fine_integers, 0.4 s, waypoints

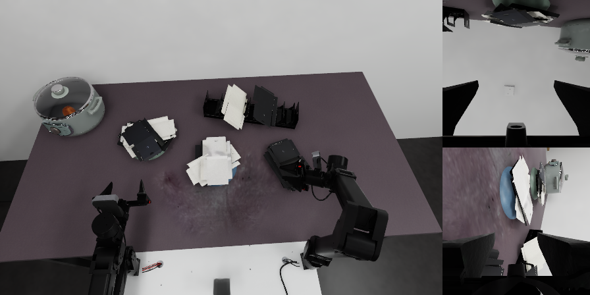R 290 -248 130, 40 83 -39, 27 30 92, 59. L 243 319 183, 99 0 -14, -1 100 -9, 106. Camera -97 -3 986, 51 -1 -86, -3 -100 -1
28964,-24816,12994,6853,23771,16179,5908,24265,31901,18299,-718,17145,-686,10580

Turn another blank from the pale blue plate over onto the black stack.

31684,-9449,7681,664,25837,17906,5954,24269,31906,18306,-719,17144,-683,10580
